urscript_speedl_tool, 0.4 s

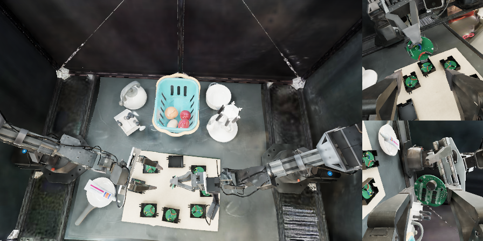R -16 745 55, -98 18 -5, -18 -98 8, 40. L -74 743 71, 93 28 -23, -30 24 -92, 57. Camera 959, 1 94 34, 100 -1 0

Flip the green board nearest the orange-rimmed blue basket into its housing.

speedl(in_tool([0.001, 0.000, -0.002, -0.12, -0.04, -0.09]), a=5) # right
rq_move(137) # right
speedl(in_tool([0.000, -0.001, 0.003, 0.00, 0.01, 0.01]), a=5) # left
rq_move(24) # left
